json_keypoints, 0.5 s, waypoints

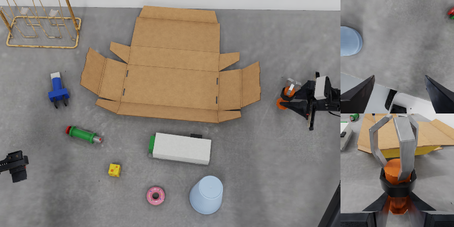R 458 -336 50, 27 85 -46, 96 -28 4, 22. L 194 362 148, 15 6 -99, 31 -95 -1, 78. Camera 1 -3 853, 45 -1 -89, 1 -100 1
{"right": {"points": [426.5, -438.0, 105.3, 438.3, -330.3, 49.5, 478.6, -342.1, 51.2]}, "left": {"points": [175.1, 355.3, 266.6, 209.0, 316.0, 147.8, 178.1, 409.0, 148.7]}}

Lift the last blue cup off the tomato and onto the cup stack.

{"right": {"points": [417.1, -432.1, 128.6, 430.9, -339.7, 52.6, 450.5, -342.2, 55.8]}, "left": {"points": [170.2, 278.6, 266.2, 193.0, 231.8, 147.2, 185.7, 330.9, 148.4]}}
